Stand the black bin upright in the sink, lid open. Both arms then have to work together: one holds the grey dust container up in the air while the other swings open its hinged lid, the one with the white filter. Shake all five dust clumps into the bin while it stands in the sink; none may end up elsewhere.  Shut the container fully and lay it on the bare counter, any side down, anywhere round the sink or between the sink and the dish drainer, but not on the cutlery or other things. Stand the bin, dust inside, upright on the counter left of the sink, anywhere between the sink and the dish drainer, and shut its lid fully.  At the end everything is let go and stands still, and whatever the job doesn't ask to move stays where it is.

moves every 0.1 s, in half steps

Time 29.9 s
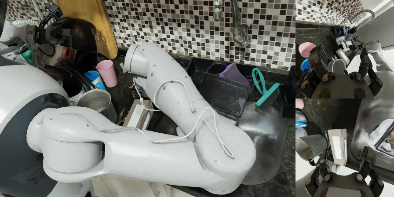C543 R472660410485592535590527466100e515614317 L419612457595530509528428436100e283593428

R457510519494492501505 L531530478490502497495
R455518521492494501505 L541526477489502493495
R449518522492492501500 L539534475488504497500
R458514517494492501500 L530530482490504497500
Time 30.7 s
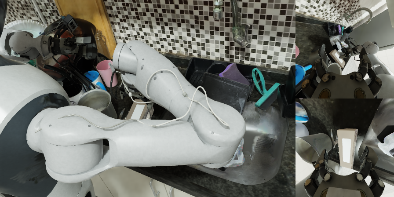C543 R460665416482594528592526471105e515616332 L431620450597523503520420444096e296577440

L513512496
L511508495498500498500
L509506495
Re504484502 L508506497496500500500
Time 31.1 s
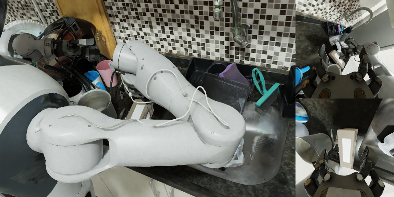C543 R459665416482594527592526471105e515616332 L432621449598522503520419445096e299575443

Re504482500 L508504497
R506498501 L508506497
L504504499
hold
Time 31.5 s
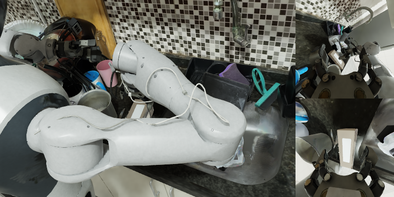C543 R460665416482594527592526471105e515614332 L434622448598522502520418446096e301575444

hold
hold
hold
hold
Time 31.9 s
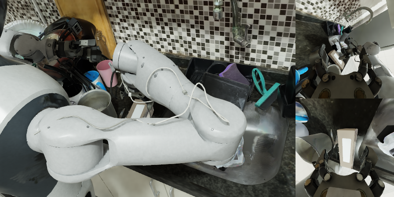C543 R460665416482594527592526471105e515614333 L434622448598522502520418446096e301575444

hold
R498516504498500498500
R495530507497500496500
R491542509495500493500
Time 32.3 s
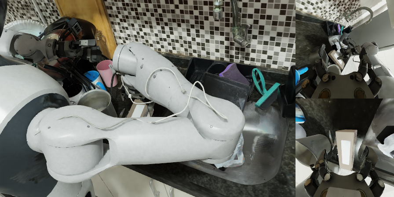C543 R460668417484595526593523470105e515614334 L434622448598522502520418446096e301575444

R491546509495500493500
R491542507497500496500
R494524503
R494520503498498498496
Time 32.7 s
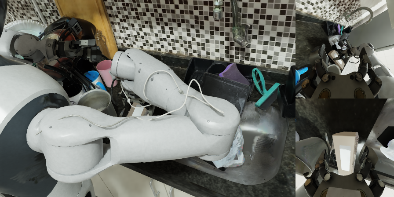C543 R459675418487596525593520470105e514617338 L434622448598522502520418446096e301575444

R495520505499500496500
R494520503
R494516503496500498500
R496516503
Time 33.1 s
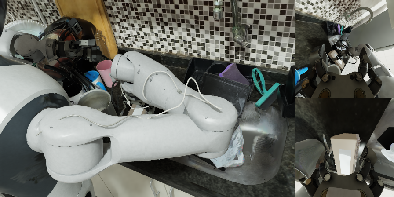C543 R459679419489597523594518470101e513617340 L434622448598522502520418446096e301575444

R496512503
R496512503498500498500
R496514501
R496508501
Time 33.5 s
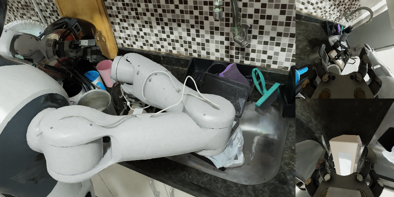C543 R458681420490597522594517470101e513617342 L434622448598522502520418446096e301575444

R498504502500502498460
R498502500500502498460
R498500500500500498460
R498498500500500498460
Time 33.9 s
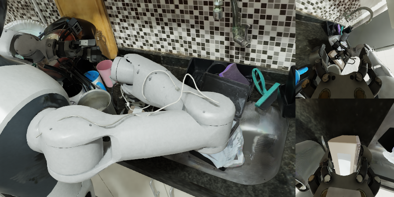C543 R458682420490597522594517470080e513616342 L434622448598522502520418446096e301575444

R498498500500502498460
R498500500500502500460e498508500
Re496516498
R494502499
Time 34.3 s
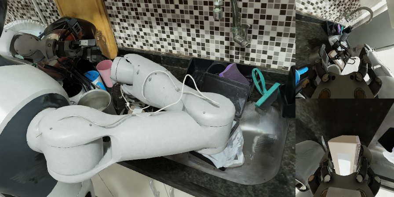C543 R458681420490597523594517470080e513616342 L434622448598522502520418446096e301575444

hold
hold
hold
hold
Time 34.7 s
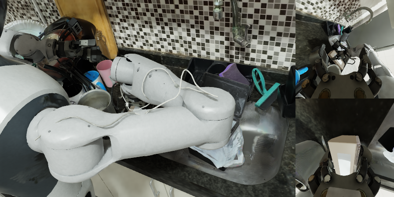C543 R458682420490597522594517469080e513613343 L434622448598522502520418446096e301575444

R503476504502500500490
R505452509504500500490
R508432513508498501490
R512426516510498499490e507468491
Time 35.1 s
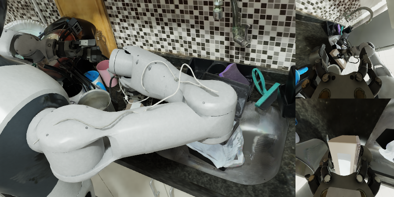C543 R459672421490596525594518471080e515608342 L434622448598522502520418446096e301575444

R512424516510500501490e507470491
R518428520512500501490
R527432528514498500490
R531434528514498502490
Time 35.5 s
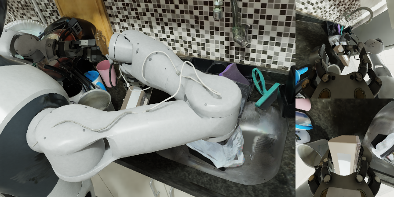C543 R462660424489594531595520474080e516604340 L434622448598522502520418446096e301575444

R536440531516500502490 L515504492
R544444536518500502490 L528506483
R544448538518498502490 L533510476
R546450538520500502490 L544514469
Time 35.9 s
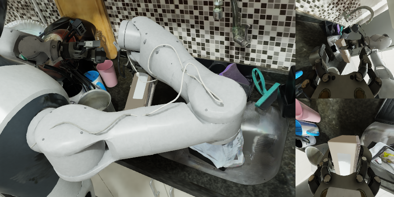C543 R471648432487590542595523479080e517601335 L439623446598521503519418446096e309573448

R544450538520500502490 L555518462
R544450538520498504490 L560520457
R543448540520498504490 L561520459
R545448540520500504490 L561518459
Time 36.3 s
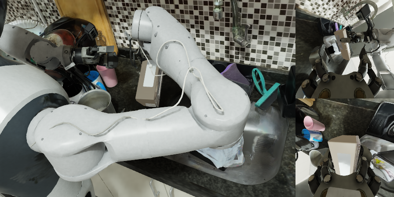C543 R480639439485584553595526485080e517600332 L452626438598521503520418446096e325571454

R543446540520500504490 L561518459
R543446540520498504490 L561518459
R543444540522498505490 L561518461
R543444540522500505490e500506500 L563518463
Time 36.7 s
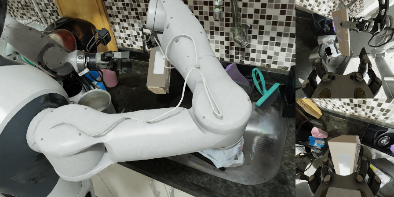C543 R490629446484576563595528490080e517600331 L464630431598522503520418446096e342574457

R536450535520500504490e500508504 L566516470
R526458531516498504490 L567516476
R515468524512498503490 L550512484
R504478517507498505490 L547510492
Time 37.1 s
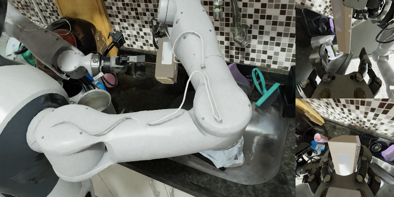C543 R496624451483571568595529493080e517601331 L476633427598522502519418446096e355577457

R493486509505498505490 L549510498
R489488507 L547508498
R489488507 L527506497e534490488
R491488507 L520504498e532486488
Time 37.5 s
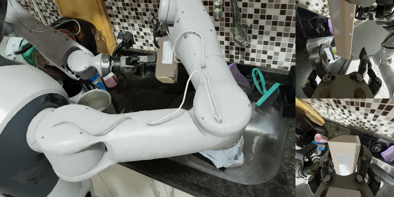C543 R496623451482570569595530494080e517601331 L484634426598522502519418447096e362579456

R491488507 L522506501
R496494503 L524504503
R498496502 L518504500
L514502500
